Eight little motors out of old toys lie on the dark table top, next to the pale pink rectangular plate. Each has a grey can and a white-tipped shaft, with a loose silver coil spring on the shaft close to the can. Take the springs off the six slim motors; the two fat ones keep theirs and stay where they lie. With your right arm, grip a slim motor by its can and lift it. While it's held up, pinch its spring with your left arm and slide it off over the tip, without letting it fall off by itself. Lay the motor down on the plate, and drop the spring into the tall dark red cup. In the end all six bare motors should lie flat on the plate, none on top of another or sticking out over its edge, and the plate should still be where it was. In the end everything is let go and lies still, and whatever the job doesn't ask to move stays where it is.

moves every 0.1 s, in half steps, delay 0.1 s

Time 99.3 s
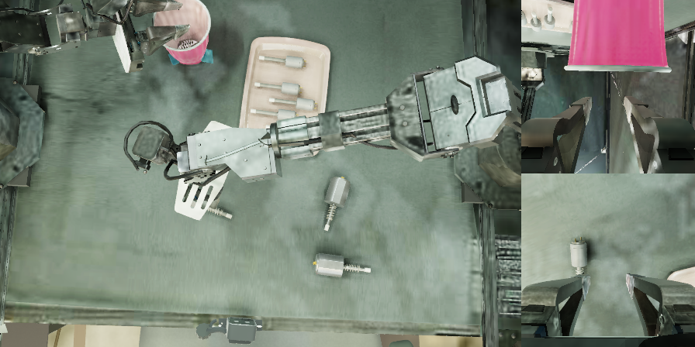C579 R480724286497600502464501407040 L471697351590530530468501595034

R469488480
R473488487498504502500
R477490489
R479492489498502502500
R481490487
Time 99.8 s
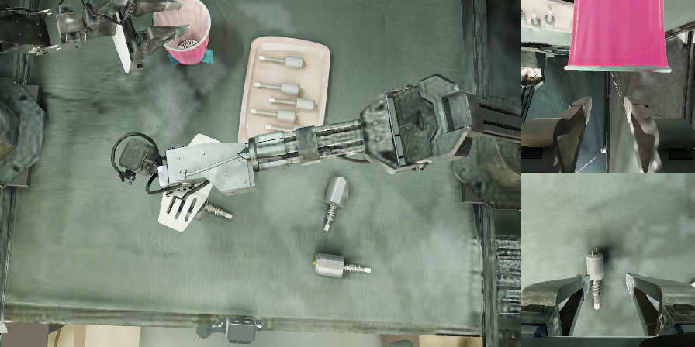C579 R476727283501600501462501408040 L471697351590530530468501595034

R483488487498502502500
R481488489
R481488489498502502500
R486484493
R488478495
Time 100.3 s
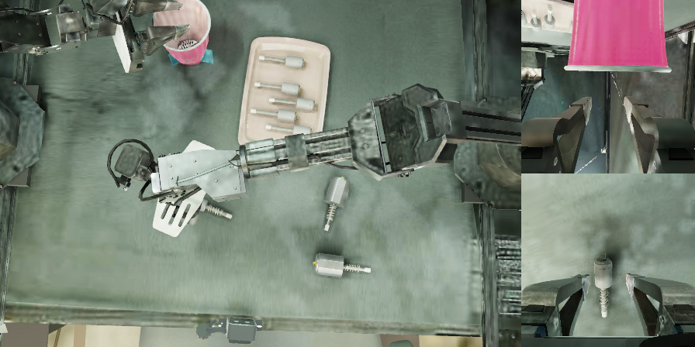C579 R474730281503600501460502408040 L471697351590530530468501595034

R490474499498500506500
R490474499498500506500
R490474499498500506500
R492476498
R492476498
R492478500
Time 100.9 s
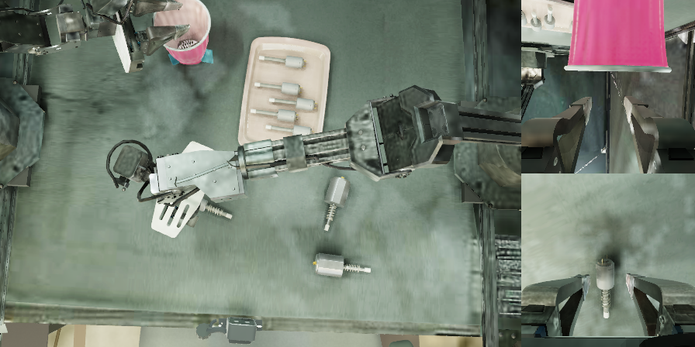C579 R474730280503600500460501408040 L471697351590530530468501595034

R492480500
R496484498
R498486500
R498490500
hold
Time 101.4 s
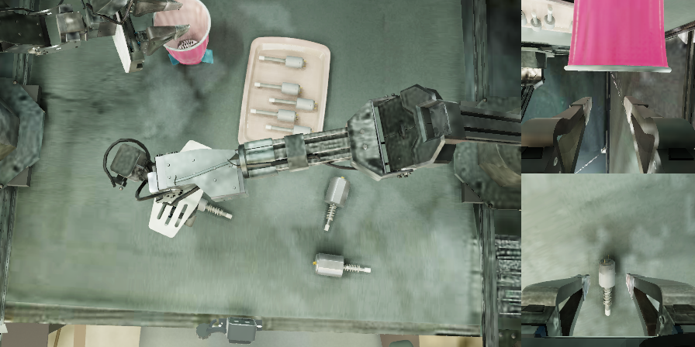C579 R473728280501600500460500408040 L471697351590530530468501595034

hold
hold
R506522500
R512540495
R514554497
R512554497
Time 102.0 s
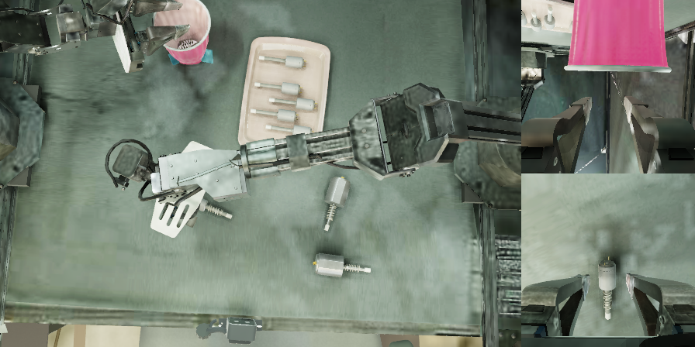C579 R473731280500600500460500408040 L471697351590530530468501595034

R510538497
R510526497
R510520497
R510518499
R508516500
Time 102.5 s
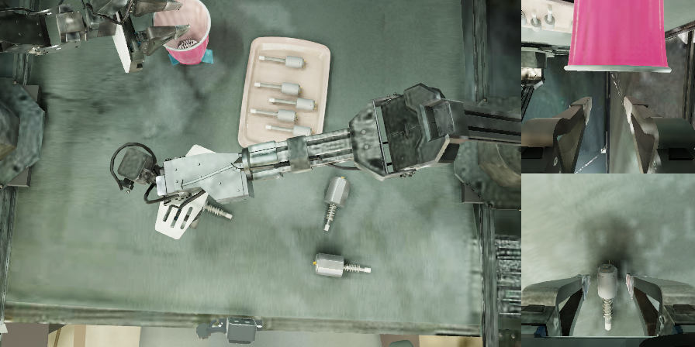C579 R473734280499600499460499408040 L471697351590530530468501595034

R510518499
R508516500500502496470
R510516499502500496470
R508514500500500496482
R508512500502500496490
R508512500502500496490
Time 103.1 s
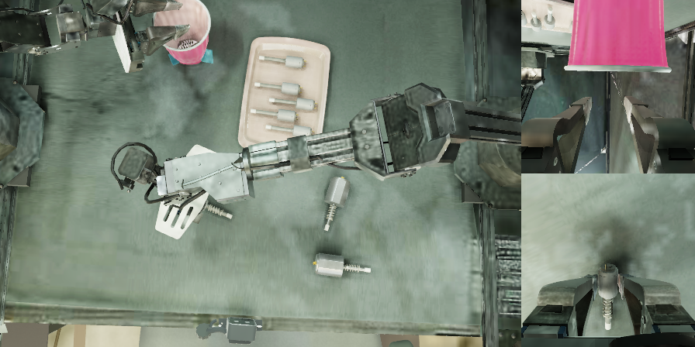C579 R473734280499600500460499408021 L471697351590530530468501595034

R508512500500500496490
R508482502500506496490
R510452503500512496490
R506448502500510498490
R509430516500516504490
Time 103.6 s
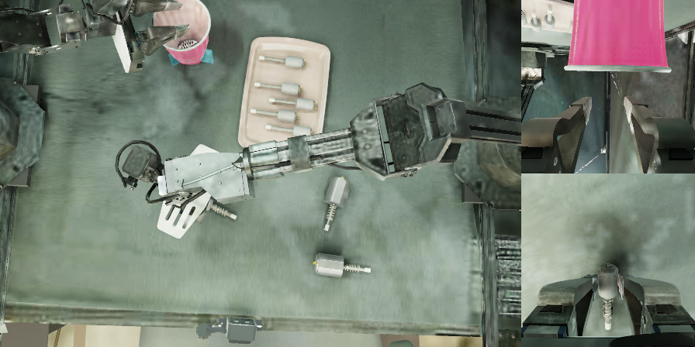C579 R476733280503600500456501410021 L471697351590530530468501595034

R515418527500524506490
R528416539500530506490
R520442537500522504490
R527454547500522502490
R537460554500526502490
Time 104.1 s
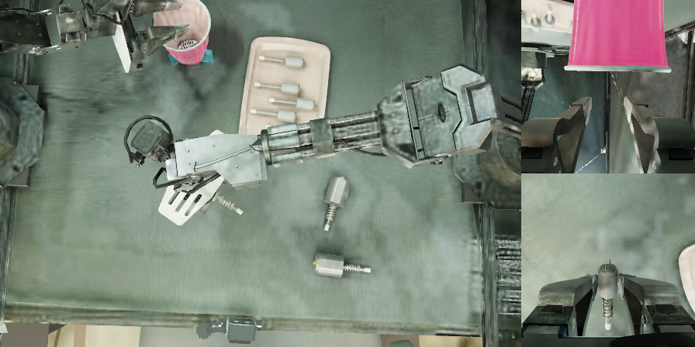C579 R481720284501600500443501418021 L471697351590530530468501595034

R547452560500530502490
R533462548500522502490
R535464548500522502490
R541464552500526502490
R549456555500530502490
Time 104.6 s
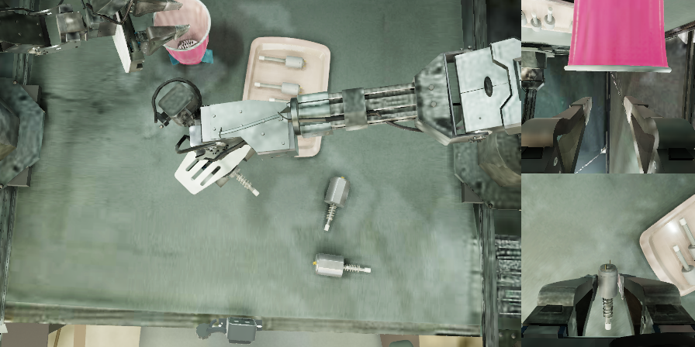C579 R490712293501600500429501430021 L471697351590530530468501595034

R535468548500524500490
R535470550500524500490
R545470552500526500490
R551460555500530500490
R537470548500522500490
